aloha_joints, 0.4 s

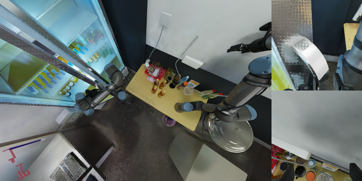R joints -72 -80 -45 -120 84 15, 383 -472 705, 46 2 -89, 3 -100 -1, 88. L joints 54 -74 -106 -141 71 166, 15 685 335, 79 -20 -57, -24 -97 0, 34. Camera -145 106 1226, 23 14 -96, 19 -98 -9
[0.936, -1.300, -1.846, -2.461, 1.246, 2.900, 0.39, -1.255, -1.390, -0.778, -2.099, 1.467, 0.260, 1.00]

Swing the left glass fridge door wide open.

[0.981, -1.328, -1.823, -2.476, 1.321, 2.958, 0.38, -1.255, -1.390, -0.778, -2.099, 1.467, 0.260, 1.00]
